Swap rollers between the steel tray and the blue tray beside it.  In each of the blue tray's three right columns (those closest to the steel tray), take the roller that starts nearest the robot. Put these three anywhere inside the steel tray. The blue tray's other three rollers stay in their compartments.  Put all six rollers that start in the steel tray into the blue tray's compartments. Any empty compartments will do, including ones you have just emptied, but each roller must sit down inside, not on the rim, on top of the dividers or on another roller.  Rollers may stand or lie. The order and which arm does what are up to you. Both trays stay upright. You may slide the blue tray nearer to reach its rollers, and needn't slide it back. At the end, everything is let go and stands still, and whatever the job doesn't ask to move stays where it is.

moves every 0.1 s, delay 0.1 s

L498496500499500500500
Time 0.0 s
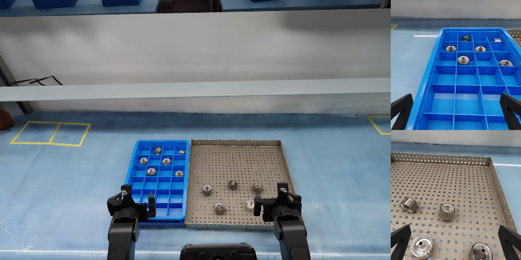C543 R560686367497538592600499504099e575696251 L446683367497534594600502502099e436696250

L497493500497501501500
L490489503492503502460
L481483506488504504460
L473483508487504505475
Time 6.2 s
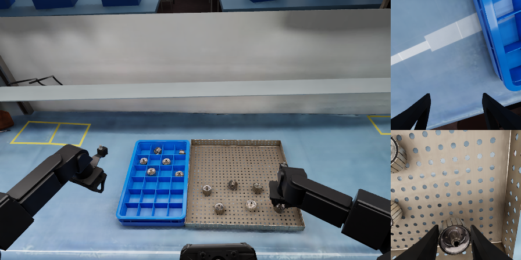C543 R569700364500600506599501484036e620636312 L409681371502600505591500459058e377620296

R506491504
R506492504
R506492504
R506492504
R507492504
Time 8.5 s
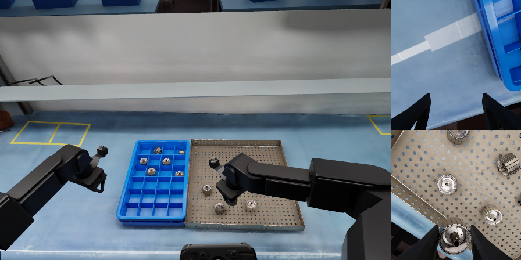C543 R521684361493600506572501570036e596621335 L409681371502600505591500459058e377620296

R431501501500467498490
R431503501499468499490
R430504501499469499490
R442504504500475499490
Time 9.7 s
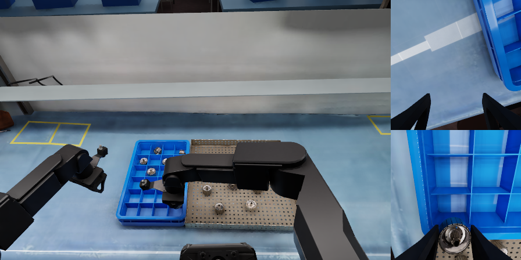C543 R477690361491600501502499600035e553614345 L409681371502600505591500459058e377620296

R496507496
R497506496
R497506495
R497506495
R497506495
R497505496
R498503498
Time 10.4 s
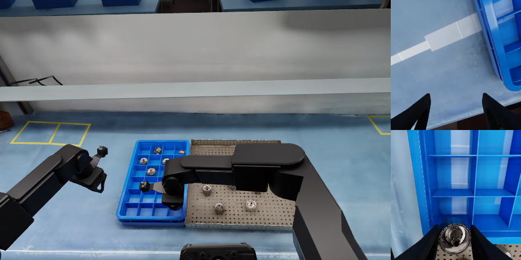C543 R476692360491600500502500600035e552616345 L409681371502600505591500459058e377620296

hold
hold
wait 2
R499506499
R498511500
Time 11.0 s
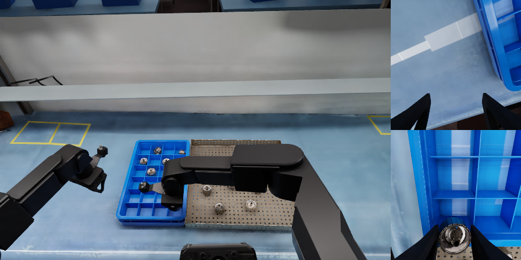C543 R476693360492600500502500600035e552616345 L409681371502600505591500459058e377620296

R498516500
R498518501
R499519501
R501520502
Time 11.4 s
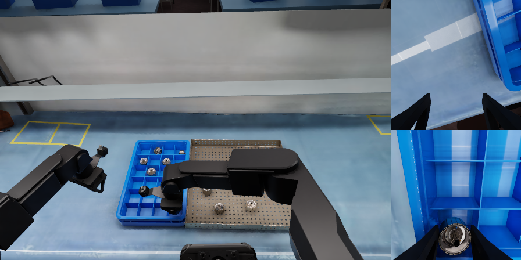C543 R475699360491600500502500600035e550620344 L409681371502600505591500459058e377620296

R501516502
R501511502
R500504502
Re501505499
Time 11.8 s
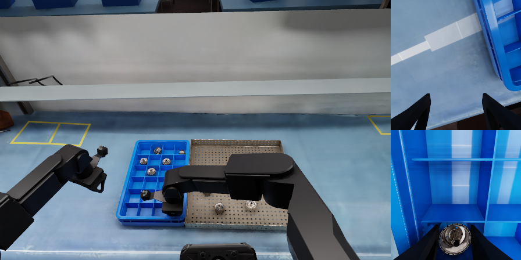C543 R475705360491600500502501600035e548623344 L409681371502600505591500459058e377620296

Re502504499
R498499499
R499497501
R499496502
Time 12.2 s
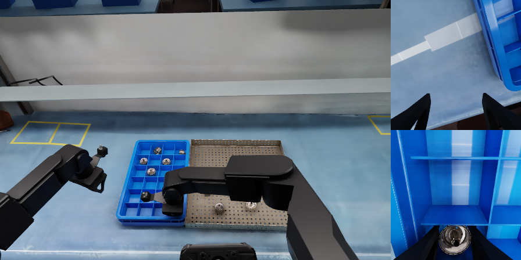C543 R475706360492600500502500600035e548624344 L409681371502600505591500459058e377620296

R499497502
R500498501
R501499501
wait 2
R500499500500500500514
R500499501500500500506
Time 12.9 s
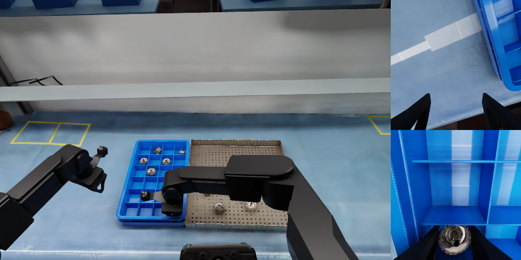C543 R475705360491600500502501600035e548624344 L409681371502600505591500459058e377620296

R500499500500499500505
R500500500
hold
hold
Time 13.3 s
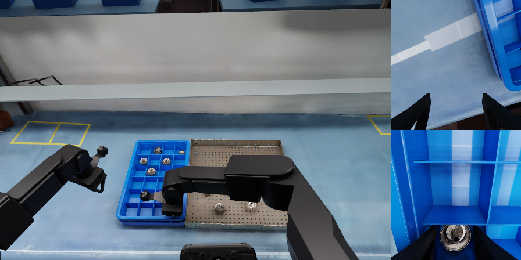C543 R475705360491600499502501600041e548624344 L409681371502600505591500459058e377620296

R501494501
R501488501
R501471501501501500500
R502457501
R516464502501508502513
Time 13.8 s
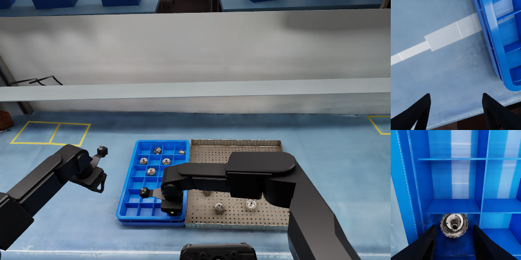C543 R476698360493600500503500600041e551621344 L409681371502600505591500459058e377620296

R530477504501515503513
R554494499499522502508
R565500499500528502500
R567502494499529503500
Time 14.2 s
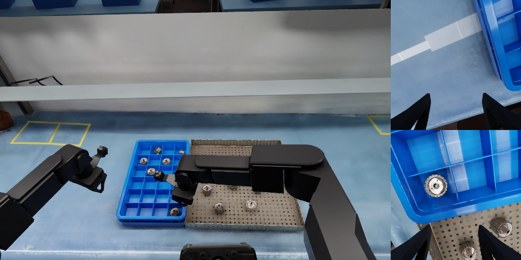C543 R487690364492599506526497597053e563616345 L409681371502600505591500459058e377620296

R565505491499529503500
R563504492499528504500
R563502494500528504500
R565502496500530503500
